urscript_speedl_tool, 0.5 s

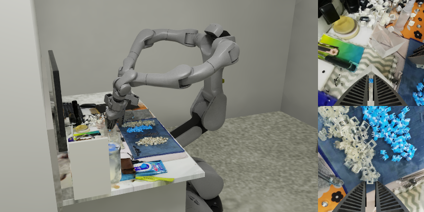R -241 795 1850, -14 99 2, -14 0 -99, 20. L -293 767 1716, -29 89 35, 77 -1 64, 10. Camera 816, 0 34 94, 100 0 0

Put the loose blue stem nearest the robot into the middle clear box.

speedl(in_tool([0.001, 0.001, 0.000, 0.00, 0.00, 0.00]), a=5) # right
rq_move(224) # right
speedl(in_tool([-0.003, 0.000, 0.002, 0.00, 0.00, 0.00]), a=5) # left
rq_move(201) # left
